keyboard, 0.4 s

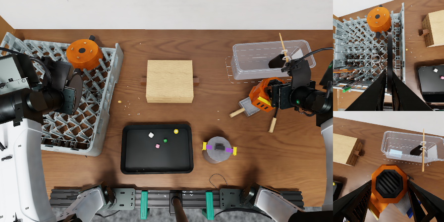R 352 575 278, -14 77 62, 98 0 22, 68. L -300 540 240, -7 86 50, 98 16 -14, 7. Camera 789, 0 94 33, 100 0 0

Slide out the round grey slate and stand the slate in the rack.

R> x41 L> a6 f21 s2 k1 q1 l1 x7
